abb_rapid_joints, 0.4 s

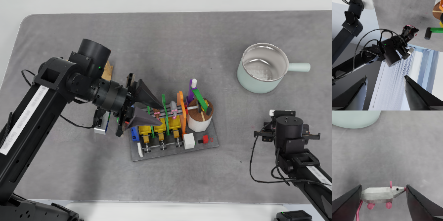R joints 5 66 25 -1 19 -1, 309 -340 73, 68 -31 -67, -16 -95 28, 51. L joints -23 89 93 -72 60 -132, 240 43 314, -16 -85 -49, 96 -3 -27, 41. Camera -1 2 866, 41 4 -91, 2 -100 -3
T_ROB_R: MoveAbsJ [4.7,66.1,24.7,-0.8,19.4,-1.1], vmax, fine, tool0;
T_ROB_R: g_MoveTo 50.8;
T_ROB_L: MoveAbsJ [-22.9,89.3,93.4,-71.9,59.7,-131.8], vmax, fine, tool0;
T_ROB_L: g_MoveTo 40.6;

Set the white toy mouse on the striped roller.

T_ROB_R: MoveAbsJ [26.5,52.5,20.9,-3.4,33.2,-5.5], vmax, fine, tool0;
T_ROB_R: g_MoveTo 43.8;
T_ROB_L: g_MoveTo 41.3;
